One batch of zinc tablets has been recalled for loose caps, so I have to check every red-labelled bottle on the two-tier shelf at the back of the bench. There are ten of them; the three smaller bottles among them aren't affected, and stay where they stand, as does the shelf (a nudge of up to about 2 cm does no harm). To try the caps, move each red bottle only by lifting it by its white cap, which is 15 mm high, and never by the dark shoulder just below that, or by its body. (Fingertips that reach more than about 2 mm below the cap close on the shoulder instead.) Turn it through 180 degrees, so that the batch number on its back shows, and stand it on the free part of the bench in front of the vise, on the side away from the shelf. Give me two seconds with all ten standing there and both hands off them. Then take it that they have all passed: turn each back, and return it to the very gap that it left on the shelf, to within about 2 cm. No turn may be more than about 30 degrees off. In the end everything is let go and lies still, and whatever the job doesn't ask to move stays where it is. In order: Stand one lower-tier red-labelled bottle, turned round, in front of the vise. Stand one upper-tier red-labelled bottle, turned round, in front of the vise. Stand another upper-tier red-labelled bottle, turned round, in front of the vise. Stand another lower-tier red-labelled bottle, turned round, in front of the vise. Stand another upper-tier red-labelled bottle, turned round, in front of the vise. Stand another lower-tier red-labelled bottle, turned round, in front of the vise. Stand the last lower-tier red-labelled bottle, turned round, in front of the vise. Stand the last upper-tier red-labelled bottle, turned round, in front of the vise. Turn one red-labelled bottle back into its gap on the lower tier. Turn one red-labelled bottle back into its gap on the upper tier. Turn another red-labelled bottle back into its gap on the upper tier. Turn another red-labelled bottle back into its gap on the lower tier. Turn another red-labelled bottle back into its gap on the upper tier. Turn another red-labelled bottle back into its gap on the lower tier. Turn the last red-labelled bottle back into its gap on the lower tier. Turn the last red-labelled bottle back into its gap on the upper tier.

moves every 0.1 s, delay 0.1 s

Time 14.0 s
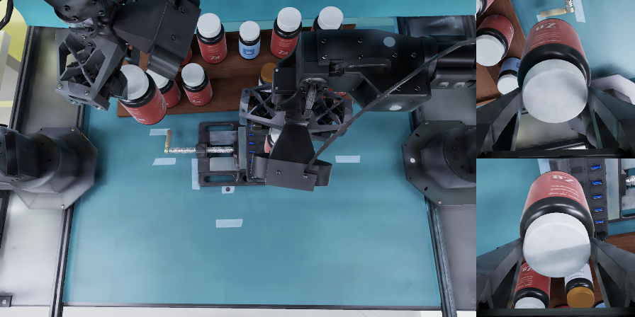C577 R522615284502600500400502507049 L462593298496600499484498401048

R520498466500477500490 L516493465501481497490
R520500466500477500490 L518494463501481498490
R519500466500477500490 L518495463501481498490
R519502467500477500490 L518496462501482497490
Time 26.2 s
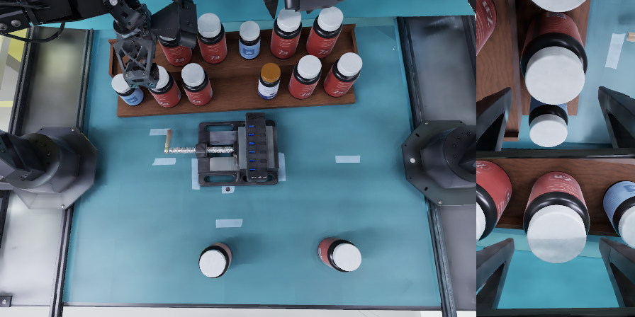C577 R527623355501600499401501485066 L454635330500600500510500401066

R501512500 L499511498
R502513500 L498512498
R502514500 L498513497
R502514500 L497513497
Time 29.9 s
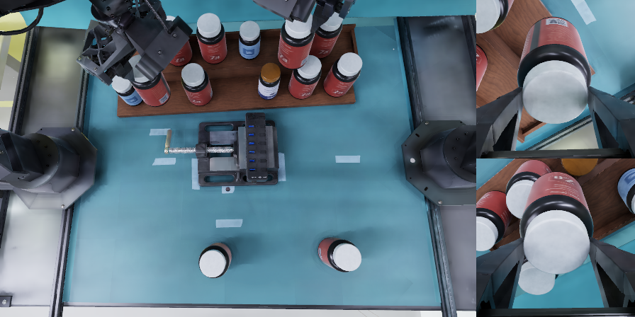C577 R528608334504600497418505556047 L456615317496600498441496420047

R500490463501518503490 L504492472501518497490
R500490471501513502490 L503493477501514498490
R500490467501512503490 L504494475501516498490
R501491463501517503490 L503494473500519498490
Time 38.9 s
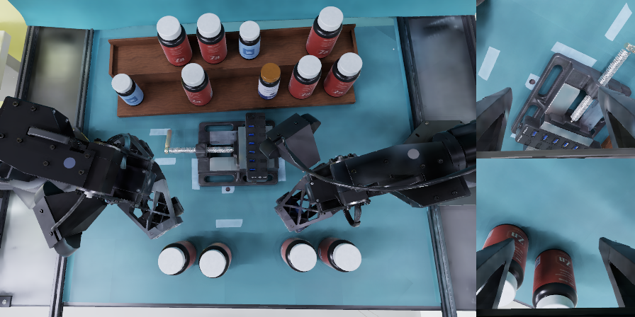C577 R533632264502600501580498560065 L466621268497600500445498584065

R502496538499490502500 L498496540500488499500
R503496536499490502500 L498496538500488498500
R503497535500490501500 L498497538500488498500
R503497536500490501500 L498497537500488499500
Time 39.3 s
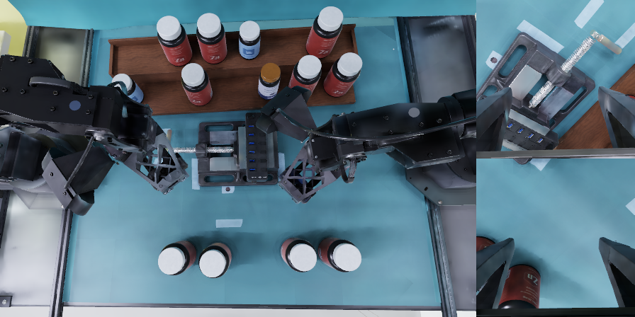C577 R534632276502600500571499571065 L466621282497600500433499574065

R503497536500490501500 L498496538500488499500
R503497536499490501500 L498496538500488499500
R504497536499490501500 L499496538500488498500
R504496536499490502500 L500497538500488499500
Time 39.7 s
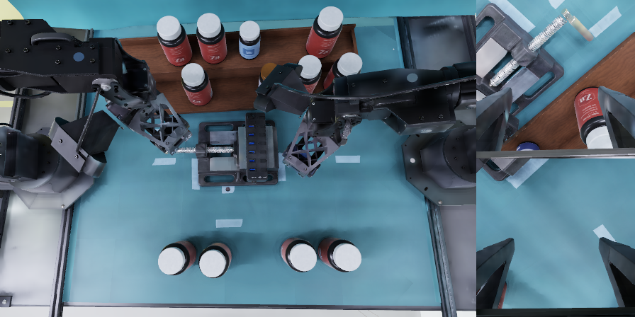C577 R535632288502600500559499581065 L464621296497600499422498563065

R504496536500490502500 L501497539500489499500
R503497535500490501500 L502497541500489499500
R503497535500490501500 L502497542501488499500
R503497535499489501500 L502497542501488499500
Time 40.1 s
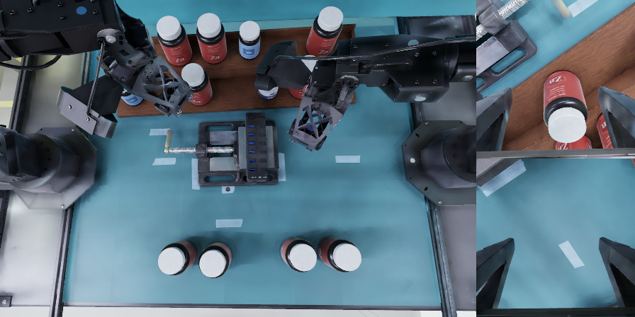C577 R537631300502600499547500588065 L464621310498600499414499551065

R501497525500494502500 L502497528501492499500
R500498525500494502500 L502497529500492499500
R498498527500491502500 L502498534500491499500
R498498523500494501500 L502497528501493499500
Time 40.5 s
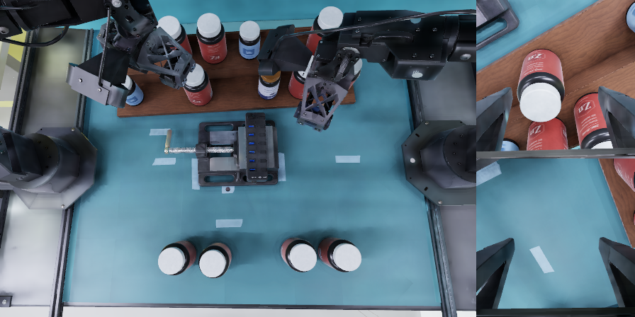C577 R538631308502600499535500593065 L464621321498600498409499541065

R499498527500495501500 L501497530501492499500
R499499530499492501500 L502498533501491499500
R499499524499494501500 L502497527501493499500
R499499526500495502500 L501498530501492499500
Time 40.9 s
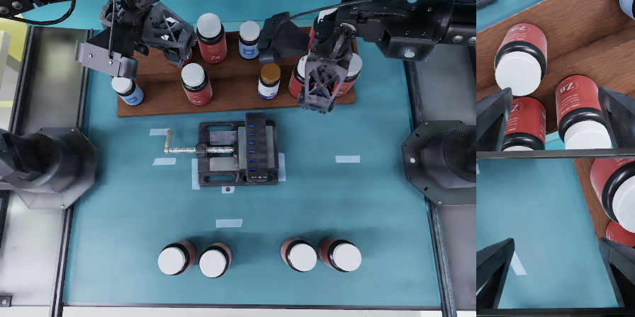C577 R539632317502600499528500596065 L463622331498600498405499532065

R498499527500492502500 L502498533501492499500
R498499522500494502500 L501498528501493499500
R499500523500496501500 L501498526501493499500
R498500521500495501500 L502498524501493499500
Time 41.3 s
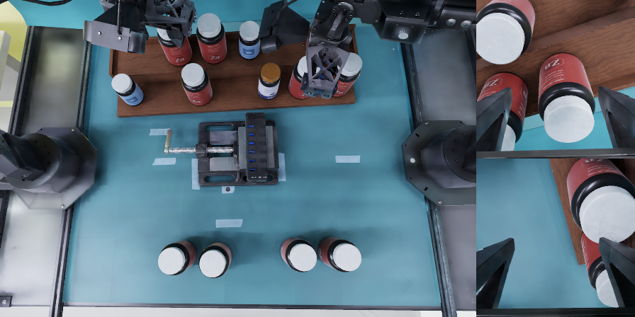C577 R539632323502600499519501598065 L463622340498600498403499524065

R499500521499495501500 L502498524501493499500
R500499519500496502500 L501498521501494499500
R499498513 L502497513501496499500
R498499511500498502500 L502497511501497499500
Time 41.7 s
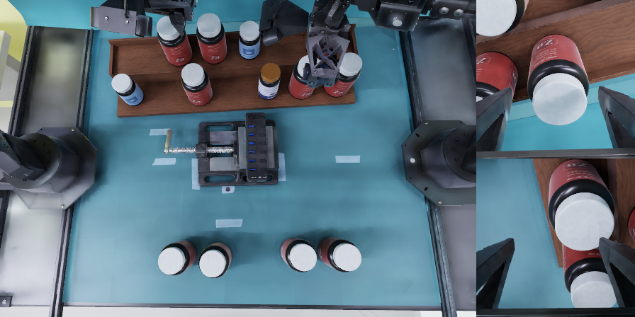C577 R540633328502600499513501599065 L463623347498600498402499519065

R497500511 L503498510501497499500
R497500512500499502500 L502499511501496499500
R498500513500499502500 L502498511501496499500
R498500512 L502498511501496499500
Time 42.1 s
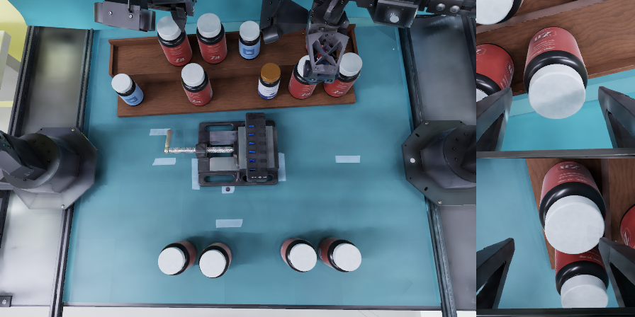C577 R540634330502600499510501599065 L463624349498600497401498516065

R498499512500499502500 L502498511501497499500
R498500510 L502498509501497499500
R498499508 L502497506501498498500
R497497506 L502496504
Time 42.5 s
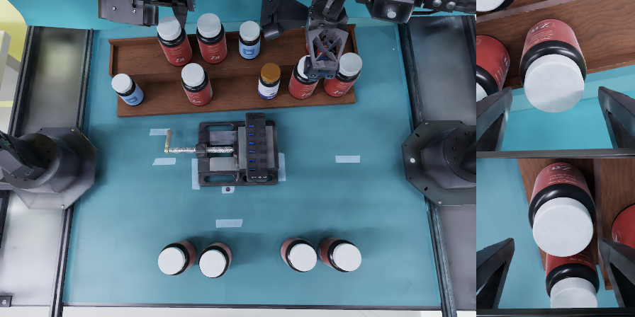C577 R540634332502600499509501600065 L463625351498600497401498514065

R497497505 L503495503
R497497505 L502495503
R498498504 L502495503
R499498504 L502495502
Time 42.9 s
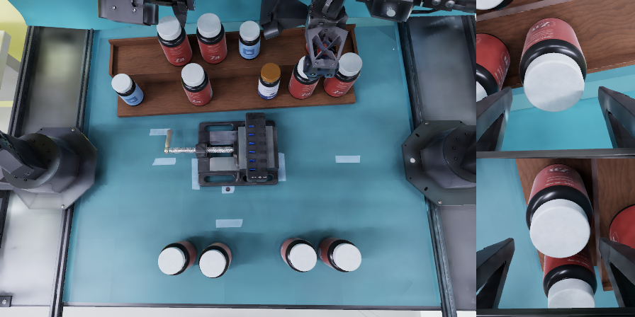C577 R539634333501600499509501600065 L463625352498600497401499514065

R499499502 L502496502
L501496502
L501497501
hold
